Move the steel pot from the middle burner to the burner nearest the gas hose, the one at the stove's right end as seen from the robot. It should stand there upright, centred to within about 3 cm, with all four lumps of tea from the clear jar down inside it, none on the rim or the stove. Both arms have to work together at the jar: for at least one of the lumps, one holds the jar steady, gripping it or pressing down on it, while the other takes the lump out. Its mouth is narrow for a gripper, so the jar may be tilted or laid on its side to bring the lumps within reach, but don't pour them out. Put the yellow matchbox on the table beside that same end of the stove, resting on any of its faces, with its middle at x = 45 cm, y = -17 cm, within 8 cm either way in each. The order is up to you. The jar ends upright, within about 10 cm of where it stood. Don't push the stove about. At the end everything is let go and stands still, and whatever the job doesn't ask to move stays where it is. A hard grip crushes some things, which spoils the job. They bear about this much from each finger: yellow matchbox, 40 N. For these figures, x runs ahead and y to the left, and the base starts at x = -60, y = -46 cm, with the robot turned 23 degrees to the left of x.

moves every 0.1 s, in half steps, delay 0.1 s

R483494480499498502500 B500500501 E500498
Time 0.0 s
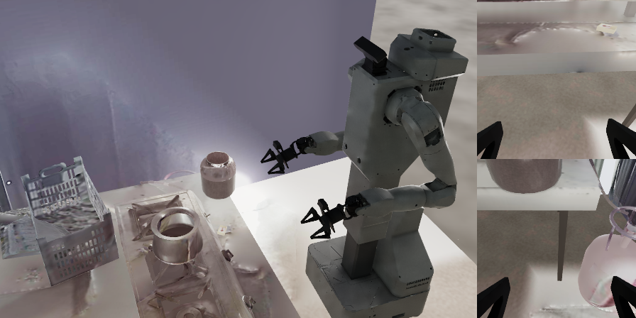C535 R534844731413537469466498594089e686832777 L570838614410533471469501595089e720832670 E500536

R463486465498498506500 L501504503
R451480450496498507494 L501506503
R447474451496498507494 L501504503
R448476452498498508493
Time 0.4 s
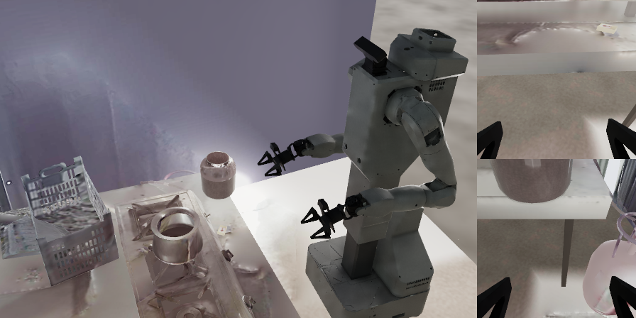C535 R529843724412535467465500594085e680834774 L570838614410533471469501595090e720832670 E500536

R450480454498498508500 L502504501
R450482454498498508494
R449482456498498506500e438516484
R444482459e433516485
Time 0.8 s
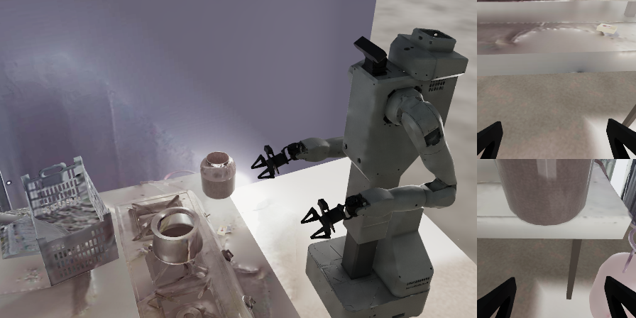C535 R521841714412531465463500593077e671838768 L570838614410533471469501595090e720832670 E500536

R442482460498498506500
R458486480
R463492486
R461490485
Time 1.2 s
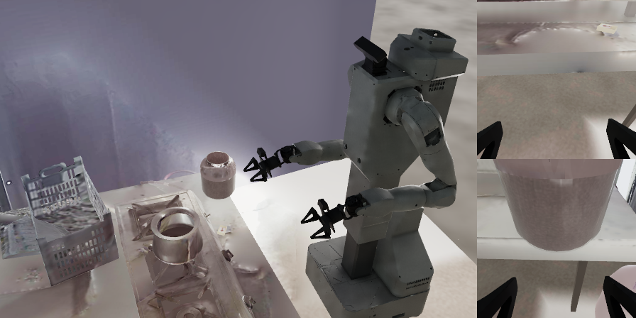C535 R512838707411528463462501592076e661840765 L570838614410533471469501595090e720832670 E500536

R461498485
R470490490e465504499
R473488491e467502504
R477496493
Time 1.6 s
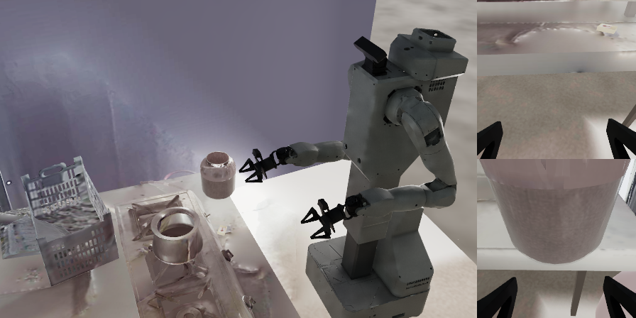C535 R507838704411528464462501593076e655841763 L570838614410533470469501595090e720832670 E500536

R478500497
R478496497
R480494498
R480494498
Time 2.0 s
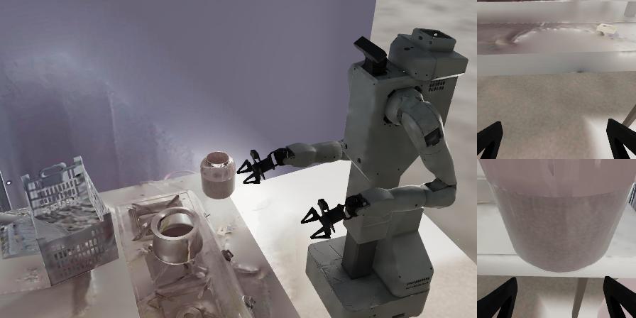C535 R504839702411528463462501592076e652841763 L570838614410533470469501595090e720832670 E500536

R480494496
R484496497
R489496501
R494496504e491500510
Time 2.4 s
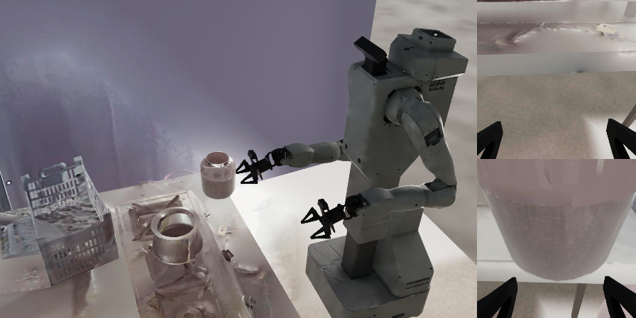C535 R501838702411528463462500592076e649841762 L570838614410533470469501595090e720832670 E500536

R494498504e492500510
R495496503
R494496504
hold
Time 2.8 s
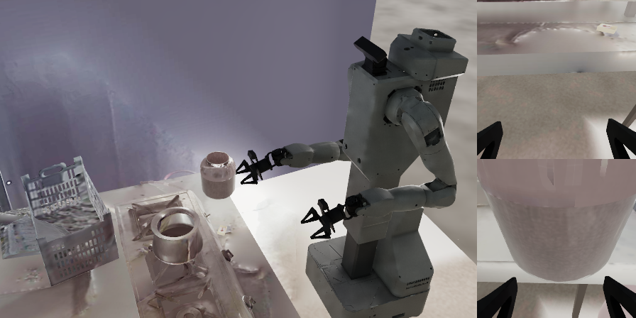C535 R501838701411528463462501593076e649841762 L570838614410533470469501595090e720832670 E500536

hold
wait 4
R485500495
R470500490
R462498488
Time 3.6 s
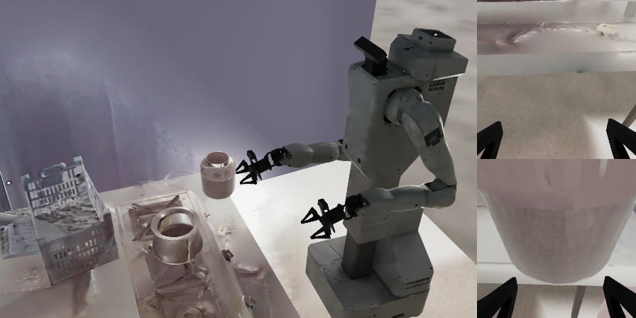C535 R500839701411528464462500593076e647841762 L570838614410533470469501595090e720832670 E500536

R464492486
R469496486 Le505500485
R471498486 Le506500483
R470498488
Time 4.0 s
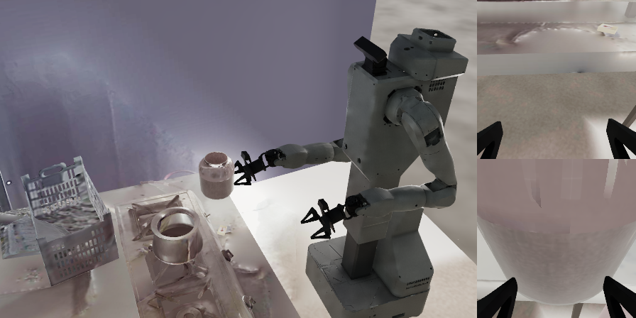C535 R493838699411528463462500592076e641841760 L570838614410533470469501595090e720832669 E500536

R471500486
R471500486
R469498486
R469498486
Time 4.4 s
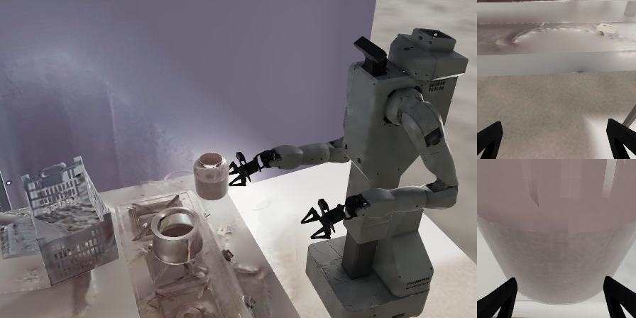C535 R488838697411528464462499592076e635841758 L570838614410533471469502595090e721832668 E500536

R471498484
R486496491e480498502 L491490501501500496500
R499494496e493500508 L485480501502500492500
R529492507 L470460501504502489500e457520471
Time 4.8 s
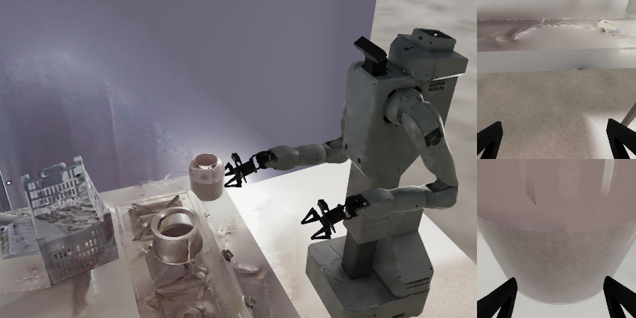C535 R483838696411529464463500593076e632841757 L571839614411536471469502595090e719832667 E500536

R551490517 L456438498504502487500e433528461
R568486516501496498500 L450430498503504484495
R575500510505494491500 L449428496502502486495
R574494499508490490500 L450430498502502486495
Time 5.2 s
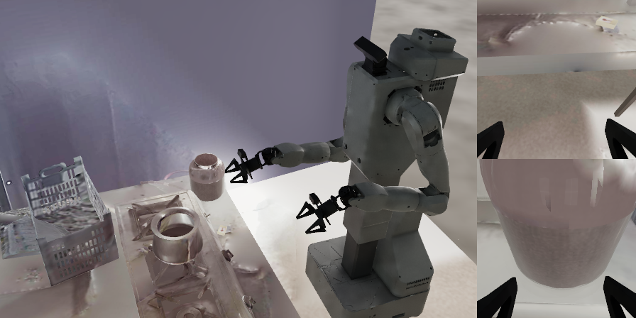C535 R492834698412529463461500592076e637841760 L564830615416548473470501595086e709837661 E500536

R572482486508486490500 L450432498503502484500
R573480482508482490500 L453432497501506477500e439442154
R570478485508484490500 L451428490502504467500e404418136
R570478485510484489500 L440416491502506461495e365396134
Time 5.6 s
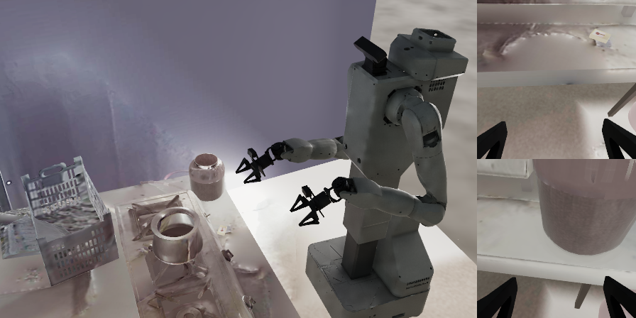C535 R506832695418538457452498588076e643841767 L558823616417551475470498595082e701838644 E500536

R573482482510484489500 L434408489503510459495e355368160
R548490488504490493500 L451422484500506456500e375360219
R546486494505490491500 L451420476497508457500e378340250
R532486494504492493500 L464440474495504456500e403352306
